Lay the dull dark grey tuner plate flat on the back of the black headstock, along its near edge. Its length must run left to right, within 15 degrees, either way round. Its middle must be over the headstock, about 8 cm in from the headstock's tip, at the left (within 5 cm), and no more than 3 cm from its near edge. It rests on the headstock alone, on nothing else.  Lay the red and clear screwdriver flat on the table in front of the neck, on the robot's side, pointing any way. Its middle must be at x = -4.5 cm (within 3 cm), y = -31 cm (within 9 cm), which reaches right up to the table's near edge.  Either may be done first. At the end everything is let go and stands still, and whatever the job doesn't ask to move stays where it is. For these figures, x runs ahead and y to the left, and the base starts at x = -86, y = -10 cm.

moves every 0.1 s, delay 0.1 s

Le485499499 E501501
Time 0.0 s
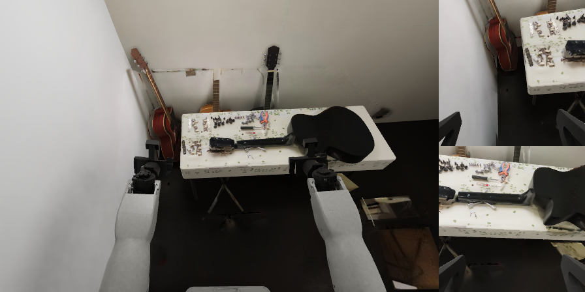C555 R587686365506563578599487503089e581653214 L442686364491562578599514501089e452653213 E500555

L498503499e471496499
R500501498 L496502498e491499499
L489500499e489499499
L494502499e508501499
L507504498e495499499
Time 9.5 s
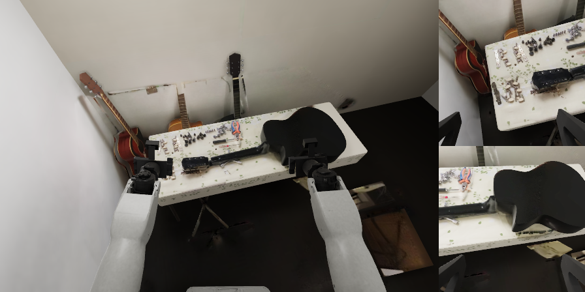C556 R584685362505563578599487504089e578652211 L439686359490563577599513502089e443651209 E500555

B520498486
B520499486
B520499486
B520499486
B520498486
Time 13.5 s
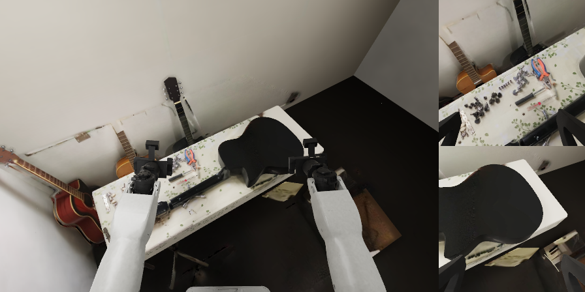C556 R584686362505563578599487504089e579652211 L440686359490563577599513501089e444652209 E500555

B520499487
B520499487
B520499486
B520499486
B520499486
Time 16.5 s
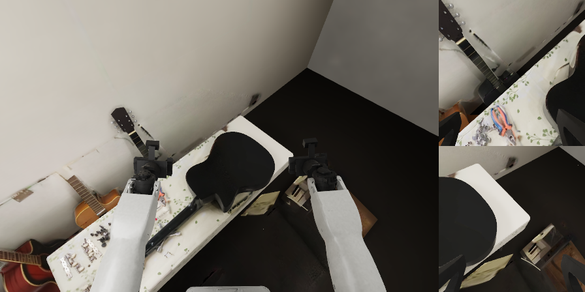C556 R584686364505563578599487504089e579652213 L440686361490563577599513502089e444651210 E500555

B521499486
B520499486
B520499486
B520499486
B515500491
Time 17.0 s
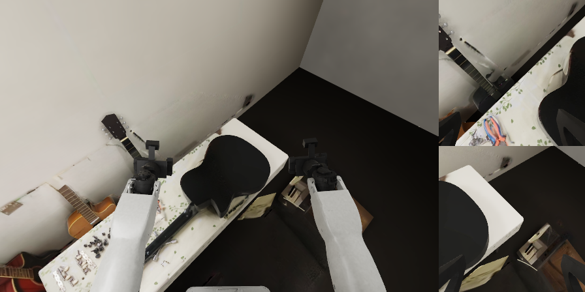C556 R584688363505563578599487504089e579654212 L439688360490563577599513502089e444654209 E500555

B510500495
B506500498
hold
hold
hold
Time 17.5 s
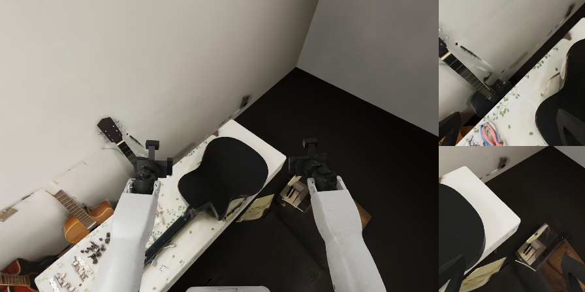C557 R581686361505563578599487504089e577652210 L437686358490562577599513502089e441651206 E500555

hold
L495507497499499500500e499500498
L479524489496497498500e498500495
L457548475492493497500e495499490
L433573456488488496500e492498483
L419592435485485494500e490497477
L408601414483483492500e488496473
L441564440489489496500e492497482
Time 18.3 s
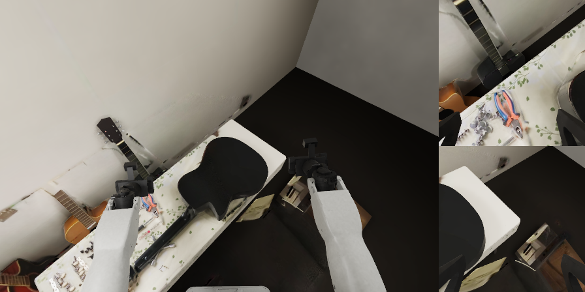C557 R581686361505563578599487504089e577652210 L405719336484577562598504520089e438651201 E500555

L440562429489487496500e491496481
L429570406489482492500e490495479
L442553424491486495500e493496484
L440557399488485496500e490494477
L437559381490480493500e490493475
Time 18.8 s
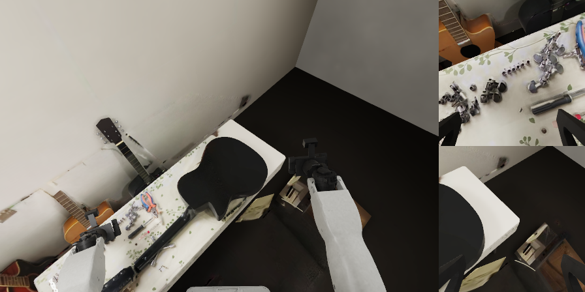C557 R581686361505563578599487504089e576652210 L375747298478587543590501543089e433648191 E500555

L452540414493484496500e493495485
L456538396490485497500e491493479
L457535387493482494500e491493479
L450531374493478496500e490492479
L461525377491481498500e491491477
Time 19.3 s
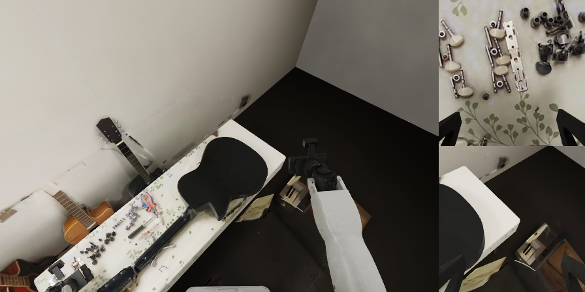C557 R581686361505563578599487504089e576652210 L352765253475593528573499568089e430646184 E500555

L477516407494486498500e493493482
L488508447497492499500e496496490
L495501487e498499498
L497498503
L498498505
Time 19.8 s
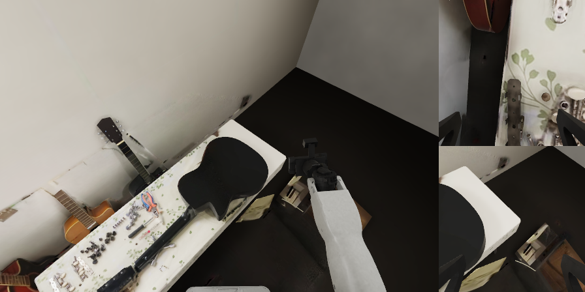C557 R581686361505563578599487504089e576652210 L343771218473595514560504580089e428643177 E500555

L498499504
L498499503
L498499503
L498499502
hold
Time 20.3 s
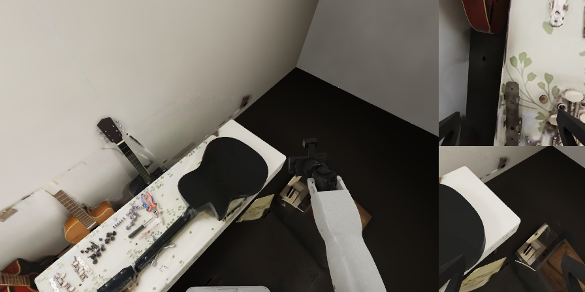C557 R581686361505563578599487504089e576652210 L343771219473595515560504580089e428643177 E500555

hold
hold
hold
L500503501500500500460
L499506501500500500460
L498506501500500500469
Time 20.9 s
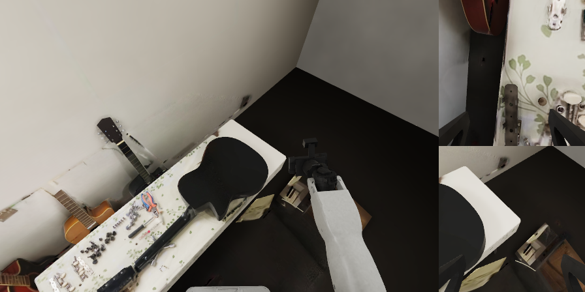C557 R581686361505563578599487504089e576652210 L342771219473595516560504580064e427643177 E500555

L498506500500501500490
L499507500
L500506499
L500506500
L500507500
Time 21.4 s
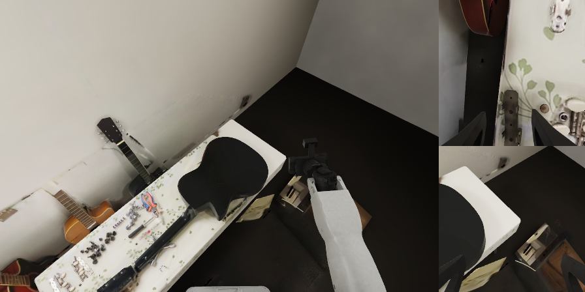C557 R581686361505563578599487504089e576652210 L341774220473595517560503580042e425644181 E500555

L499506499
L499506500
L499507500
L500506499
L500506499
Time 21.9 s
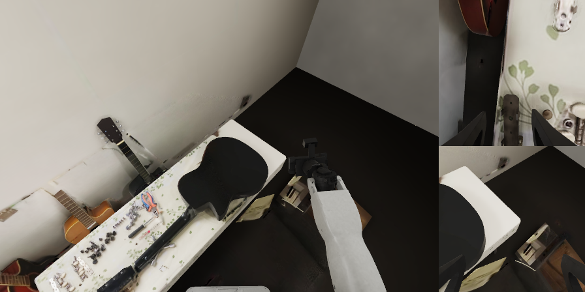C557 R581686361505563578599487504089e576652210 L341777220473595517560503580042e423644185 E500555

L500507499
L500506499
L500505500
L500504500
L501505499
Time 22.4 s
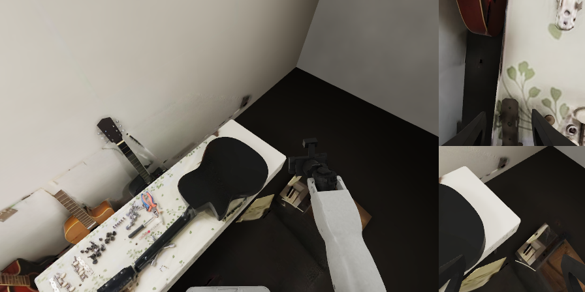C557 R581686361505563578599487504089e576652210 L341779220473595517560503580042e422644188 E500555

L501505499
L501503499
hold
hold
L500501498
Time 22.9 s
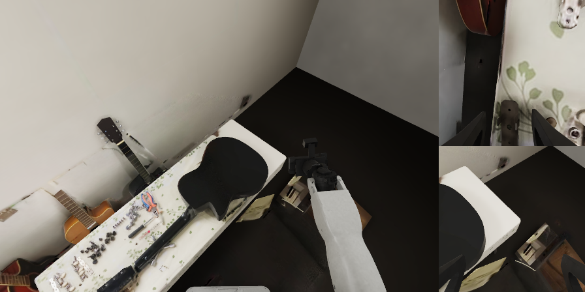C557 R581686361505563578599487504089e576652210 L341780220473595517560503580042e421645190 E500555

L500501498
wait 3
L501501500
L501502500
L500502500
L500502500
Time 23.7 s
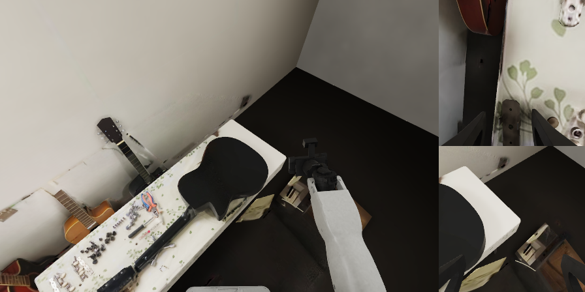C557 R581686361505563578599487504089e576652210 L341781220473595516560503580042e421645190 E500555

hold
L500500500
hold
L500499499
L501499498
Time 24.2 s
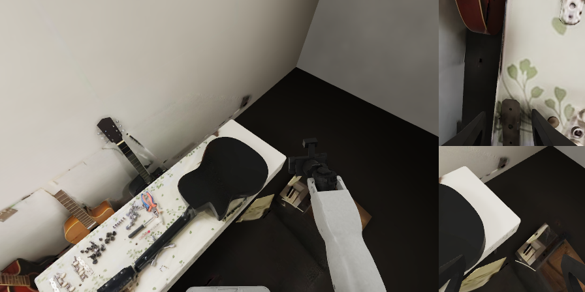C557 R581686361505563578599487504089e577652210 L341781220473595516560503580042e421644191 E500555

L501499499
L501500498
L501501495
L501500495
L501500496
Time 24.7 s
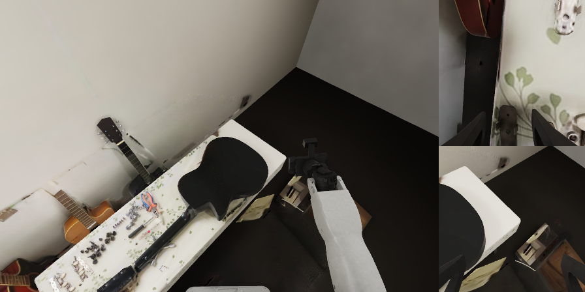C557 R581686361505563578599487504089e577652210 L340780221473595517560503580042e421644191 E500555

L502501497
L502501500
hold
hold
hold
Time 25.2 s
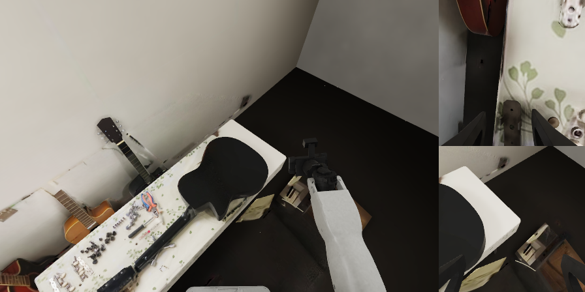C557 R581686361505563578599487504089e577652210 L340780220473595516560503580042e421644190 E500555

hold
hold
hold
L500501500
L501502500
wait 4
L499500501500500500495
L499500500500500500495
L499500501500500500490
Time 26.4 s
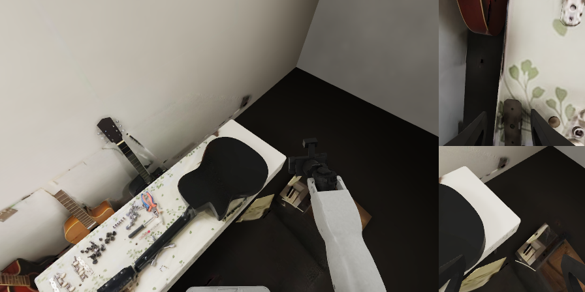C557 R581686361505563578599487504089e577652210 L341780220473595516560504580039e421644190 E500555

L500500500500500500490
L500500500500500500490
L500500500500500500490
L500500500500500500490
L500500500500500500490
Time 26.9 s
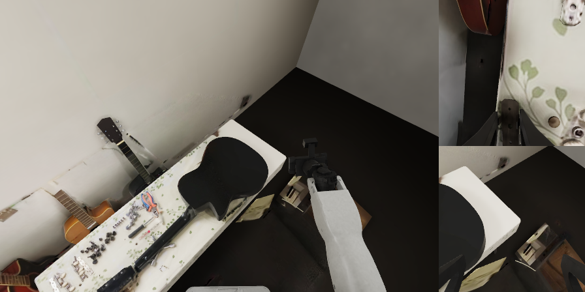C557 R581686361505563578599487504089e577652210 L341781220473595516560504580019e421644190 E500555

L500501499500500500491
L500501499500500500495
L499500500500500500495
L500486500500500500495
L500478500500500500505
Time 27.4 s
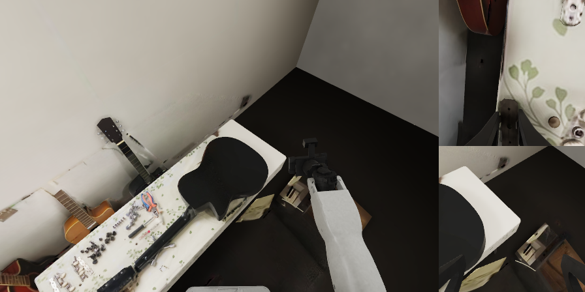C557 R581686361505563578599487504089e577652210 L341780220473595516560504580018e422644189 E500555

L500465497
L503476488
L505490489
L504500493
L502501501
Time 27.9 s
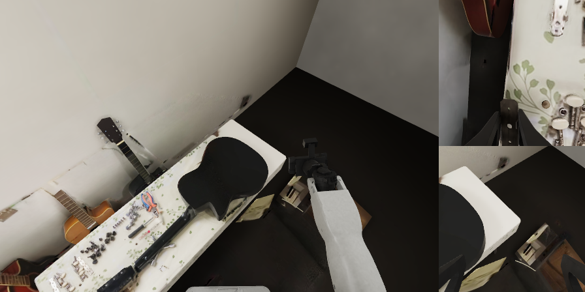C557 R581686361505563578599487504089e576652210 L340769219473595516561504579018e426643176 E500555

L500500502
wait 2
L508493506500508499500
L516485512499516499500
L521483512498520500500
L521487505496519500500
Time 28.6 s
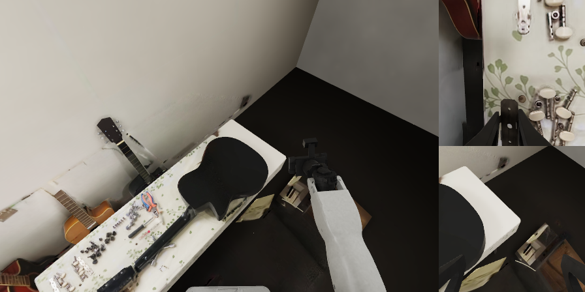C557 R581686361505563578599487504089e576652210 L346766225477595520571502571018e427641172 E500555

L521489506497519500500
L520490510497520500500
L520491514498520501500
L519492514498520501500
L520494514498520500500
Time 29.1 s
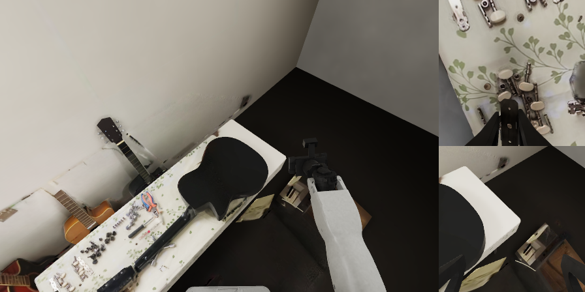C557 R581686361505563578599487504089e577652210 L359762231485596522590504543018e424636163 E500555

L521495513498520500500
L520495514498519501500
L520496515498520501500
L521498515498520500500
L520498515498520500500
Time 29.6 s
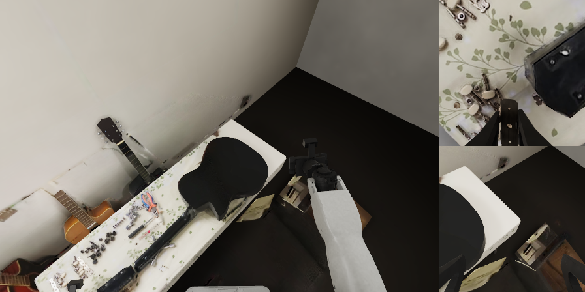C557 R581686361505563578599487504089e577652210 L373761240494597523600504506018e417632161 E500555

L519497516498519501500
L520498517498520500500
L522499518499520500500
L520499520499520500500
L520499522499519500500
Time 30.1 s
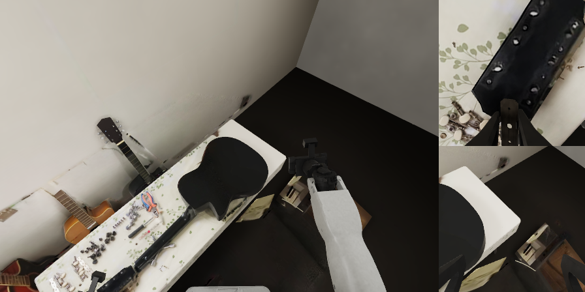C557 R581686361505563578599487504089e577652210 L385762245502598520597503475018e410630164 E500555

L520500522499519500500
L518501521500518501500
L515501518500516501500
L511500515499512500500
L504499510500507500500
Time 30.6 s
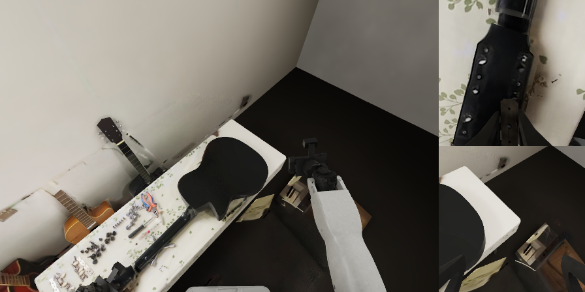C557 R581686361505563578599487504089e577652210 L395763253508598516585502448018e404630170 E500555

L502500508500506501500
L505501505499507500500
L507502504499506500500
L504501507500505500500
L503501505500505501500
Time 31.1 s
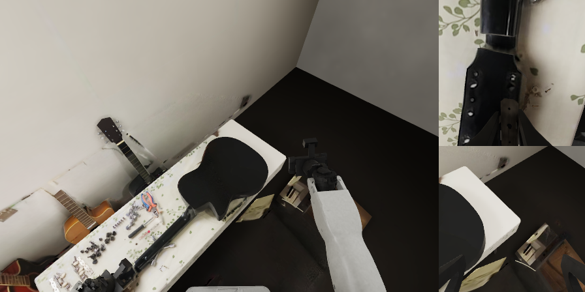C557 R581686361505563578599487504089e577652210 L399763256510598515579501439018e402630174 E500555

L504501504500506501500
L504501504499506500500
L502501503499504500500
L498500504
L497500501
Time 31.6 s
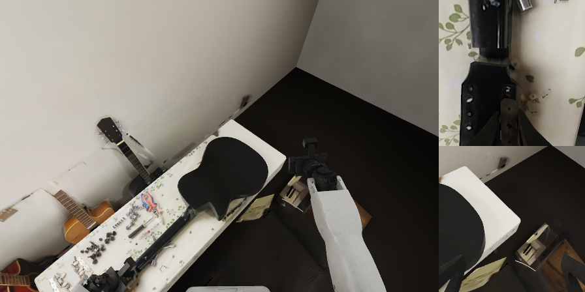C557 R581686361505563578599487504089e577652210 L402763258511598513575500433018e401630177 E500555

L497500499
L497501498
L497501498
L498500498
hold
hold
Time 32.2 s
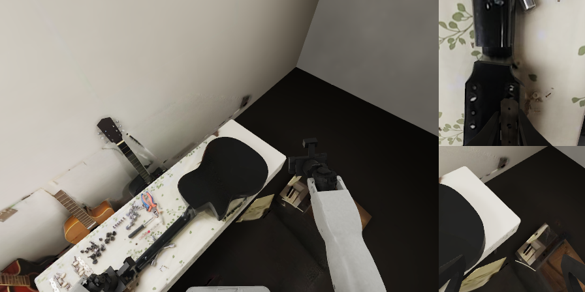C557 R581686361505563578599487504089e577652210 L401763258511599513574501433018e401630177 E500555

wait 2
L501503501
L501506501
L502505501
L502505503
L503507503
L504506502
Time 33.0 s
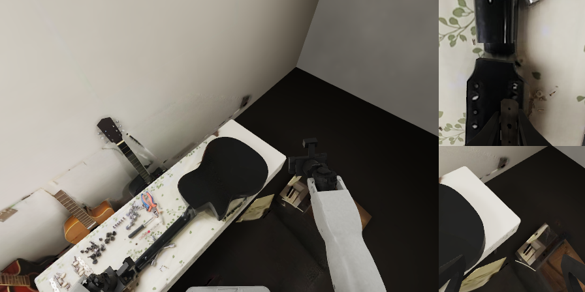C557 R581686361505563578599487504089e577652210 L400765258510599513574501433018e401631178 E500555

L504506502
L504507502
L503506502
L503504502
L503504501
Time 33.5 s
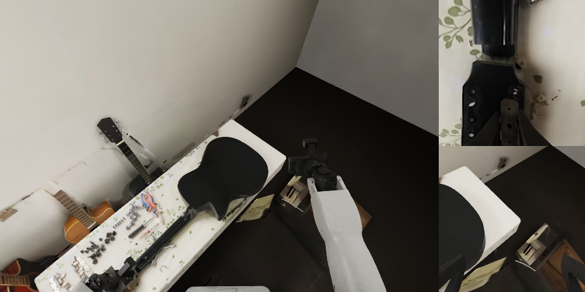C557 R581686361505563578599487504089e577652210 L400768259510599513574501433018e403633180 E500555

L502504501
L504505501
L504505501
L504505501
L503504501
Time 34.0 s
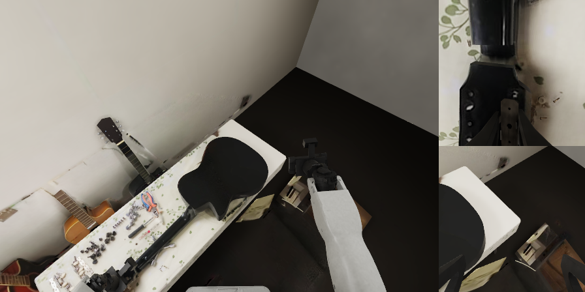C557 R581686361505563578599487504089e577652210 L400769258510599513574501433018e403633181 E500555

L503505501
L503506500
L500500500
L500500500
hold
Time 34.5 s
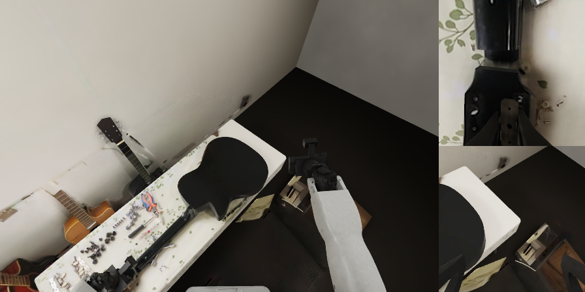C557 R581686361505563578599487504089e577652210 L400769260510599514574501433018e404634182 E500555

hold
L501501499500500500518
L501501499500500500518
L501501500500500500511
hold
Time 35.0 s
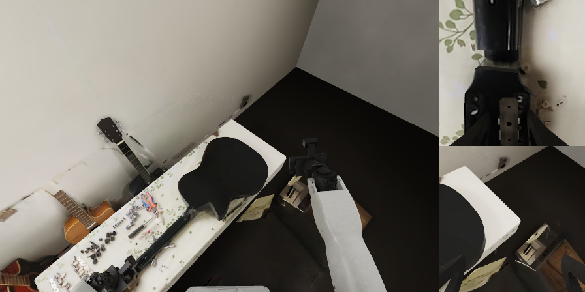C557 R581686361505563578599487504089e577652210 L400769260510599514574501433034e403633181 E500555

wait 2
L500489499
L501478499
L505480513501501500500
L500486526501502501500
L502490534
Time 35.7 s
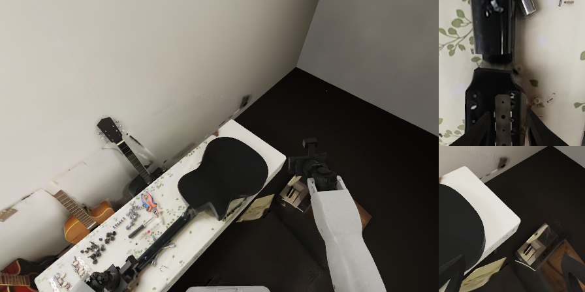C557 R581686361505563578599487504089e577652210 L402764261510599513574501432034e402632179 E500555

L505492542502502500500
L506495542502502501500
L506498537502502501500
L505500537502502501500
L508503537
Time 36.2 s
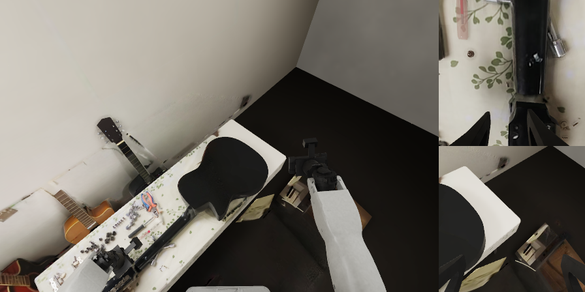C557 R581686361505563578599487504089e577652210 L403762278508598515571505430034e402635190 E500555

L509503536501502500500
L508504539
L507506538502502500500
L507506534
L507503523
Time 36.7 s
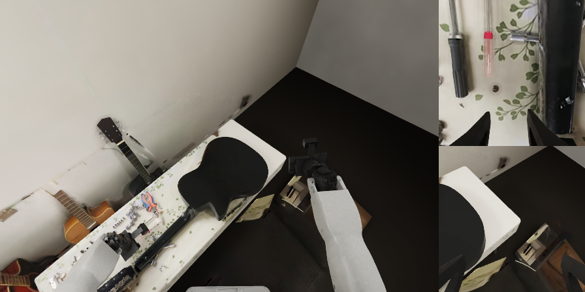C557 R581686361505563578599487504089e577652210 L406765295507598516568507427034e407640204 E500555

L505505518501501500500
L504508515
L504510512
L506507513501501500500
L504503514
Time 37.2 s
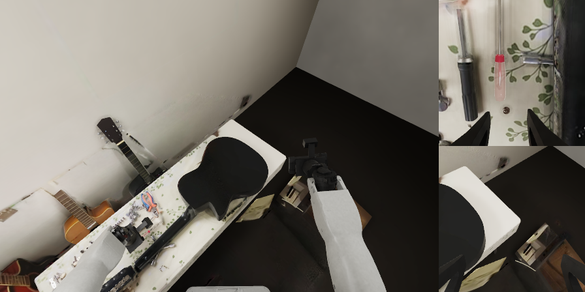C557 R581686361505563578599487504089e576652210 L407768300507598516568507427034e411642211 E500555

L502503511
L502504509
L503504509
L504503510501501499500
L503502508
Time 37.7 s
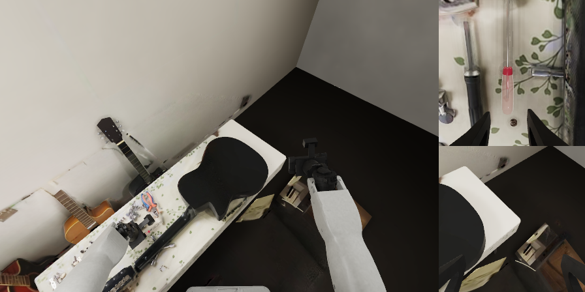C557 R581686361505563578599487504089e576652210 L408770304507598517567508426034e413643215 E500555

L501501505
L500500502
hold
L501500502
L502500502
L501500502
hold
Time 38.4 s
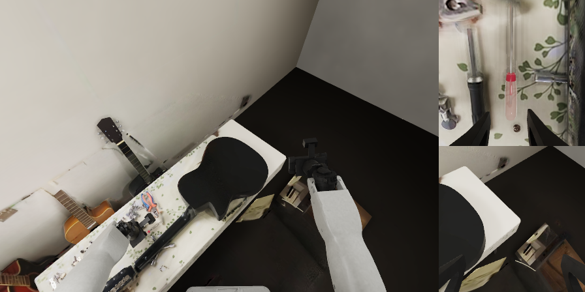C557 R581686361505563578599487504089e576652210 L408771306507598518567508426034e415643218 E500555

hold
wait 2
L502509501
L503518503
L505523503500501500500
L506522504
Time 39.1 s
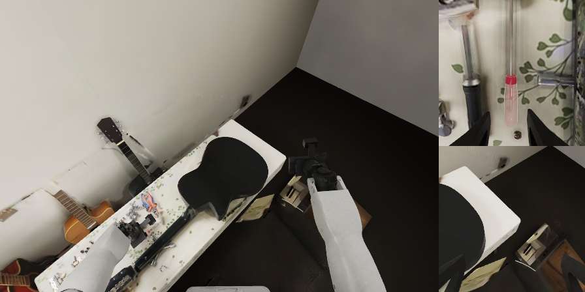C557 R581686361505563578599487504089e576652210 L408775306507598517566508425034e417644221 E500555

L503514504
L501508503
L500503502501500501495
L498501501500499501495
L498500499500500500490
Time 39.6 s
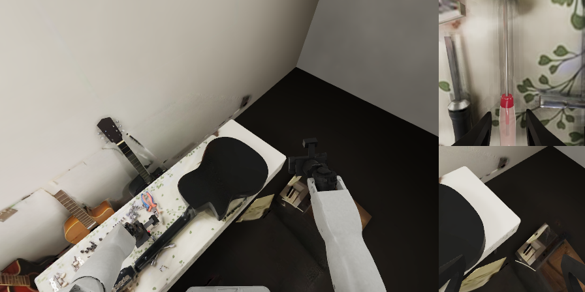C557 R581686361505563578599487504089e576652210 L409781307507598518566509425029e423645228 E500555

L499500499500500500490
L498500499500499500490
L498500498500499500491
L499500499500500500492
L499500499500500500493
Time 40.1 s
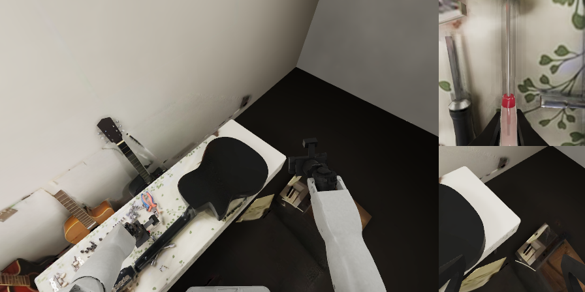C557 R581686361505563578599487504089e576652210 L409781307507598518566509425015e423645228 E500555

L500500500500500500495
L500501500500500500495
L500485500500500500505
L500476500
L497463498
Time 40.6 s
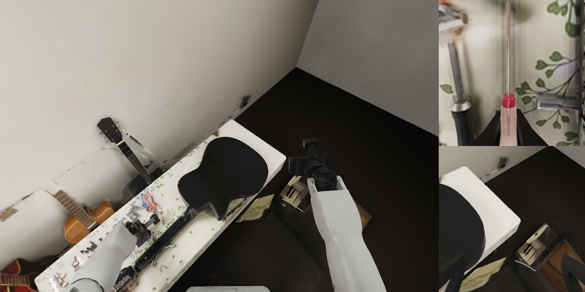C557 R581686361505563578599487504089e576652210 L412777308508598519565509425014e421645225 E500555

L490472494
L491487495
L495500496
L502501500
L503500501
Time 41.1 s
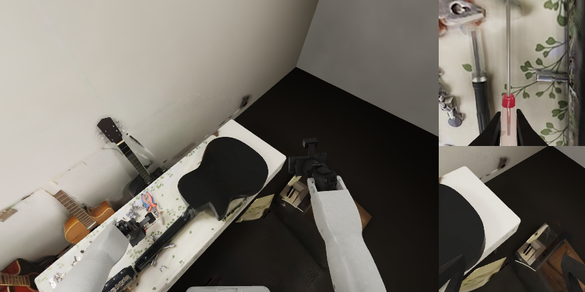C557 R581686361505563578599487504089e577652210 L408769306506598518565510425014e413643215 E500555

L503500501
L502500501
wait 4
L512494493
L524489486499499499500
L531487479
L517495478
L517499476498500499500
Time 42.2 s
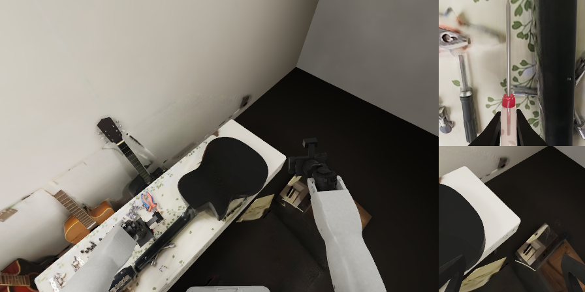C557 R581686361505563578599487504089e576652210 L420764304509598518566508425014e413643209 E500555

L521497478498499499500
L530493480
L519496485
L520501481498499500500
L525502479498499500500
